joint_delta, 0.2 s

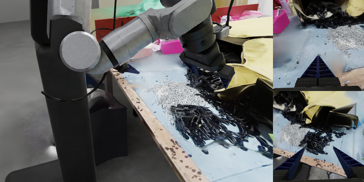R joints 3 -22 -16 -128 -37 87 -104, 349 -306 216, 56 17 -81, 28 -96 0, 103. L joints -7 40 -71 -87 -69 49 -25, 304 171 39, 86 -16 -49, -21 -98 -5, 3. Camera -117 -840 556, 33 80 -50, 93 -38 0

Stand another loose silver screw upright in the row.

L498493496548446497432497
